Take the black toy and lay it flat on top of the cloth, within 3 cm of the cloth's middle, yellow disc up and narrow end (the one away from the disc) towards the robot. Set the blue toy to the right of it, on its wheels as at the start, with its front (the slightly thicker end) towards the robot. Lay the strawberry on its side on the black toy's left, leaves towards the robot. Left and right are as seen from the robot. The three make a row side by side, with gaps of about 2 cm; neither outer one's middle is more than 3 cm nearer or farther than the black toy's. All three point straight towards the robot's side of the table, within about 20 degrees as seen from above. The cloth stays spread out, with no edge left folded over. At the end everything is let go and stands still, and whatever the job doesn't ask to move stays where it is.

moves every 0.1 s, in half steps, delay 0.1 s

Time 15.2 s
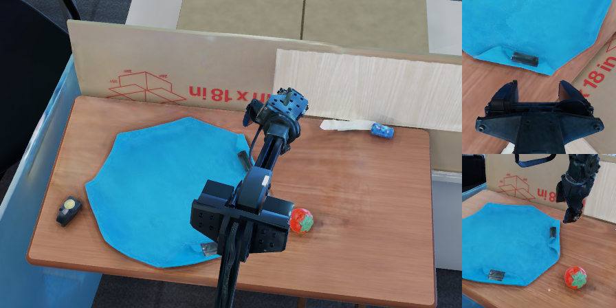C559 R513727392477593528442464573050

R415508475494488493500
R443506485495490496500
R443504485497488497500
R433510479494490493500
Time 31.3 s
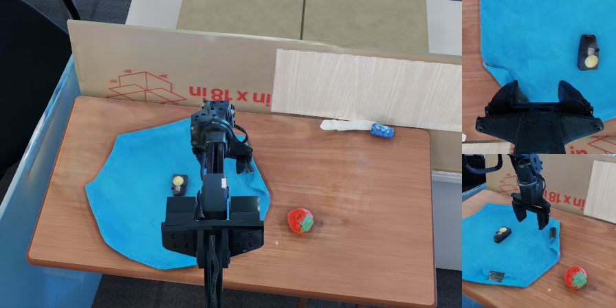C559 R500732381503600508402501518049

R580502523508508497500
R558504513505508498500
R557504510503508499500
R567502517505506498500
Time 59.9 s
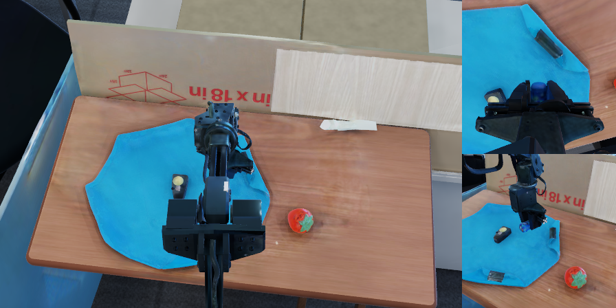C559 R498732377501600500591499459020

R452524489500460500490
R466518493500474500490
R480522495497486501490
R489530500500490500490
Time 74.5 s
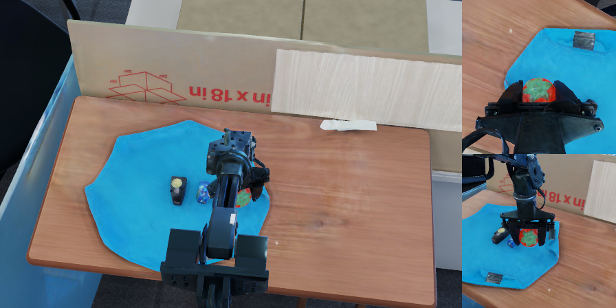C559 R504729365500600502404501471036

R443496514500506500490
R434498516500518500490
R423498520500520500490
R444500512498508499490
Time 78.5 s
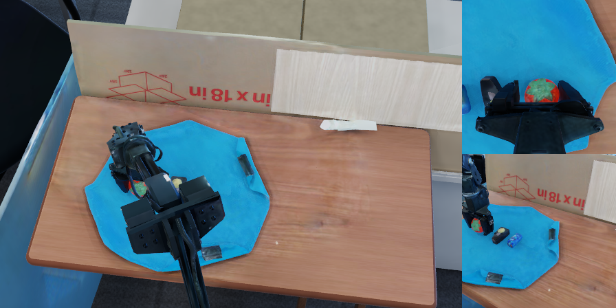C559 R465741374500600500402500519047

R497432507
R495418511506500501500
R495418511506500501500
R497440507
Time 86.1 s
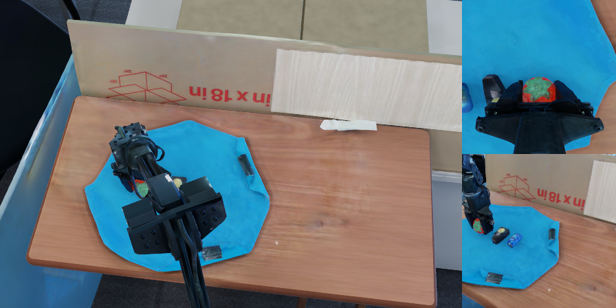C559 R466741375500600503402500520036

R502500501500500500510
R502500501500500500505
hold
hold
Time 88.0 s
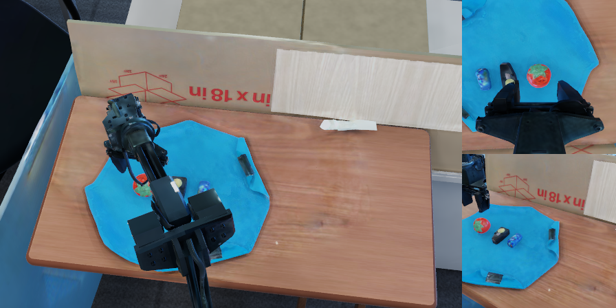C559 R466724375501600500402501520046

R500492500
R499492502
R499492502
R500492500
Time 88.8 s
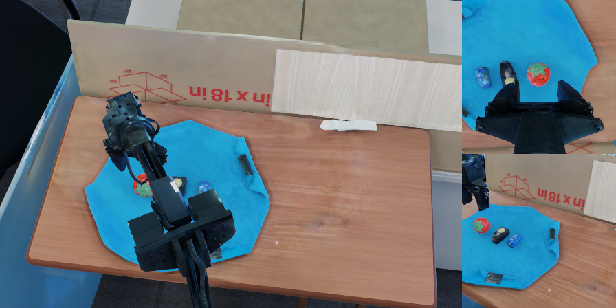C559 R466724375501600501402501520046

R499494502
R499494502
R499492502
R499492502
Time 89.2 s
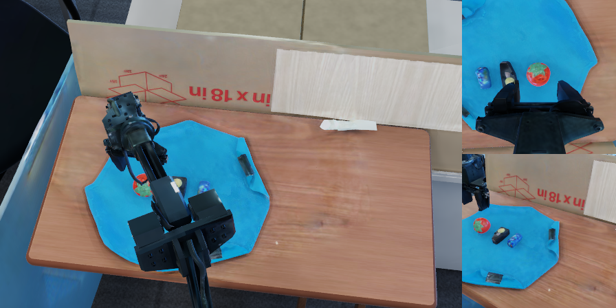C559 R466724375501600501402501520046

R499494502
R499494502
R499492502
R500492500
R499494502
R499494502
R499494502
R499492502
R500492500
R500494500
R500496500
R500496500
R500496500
R500496500
R500496500
R500496500
R499496502
R499496502
R500496500
done
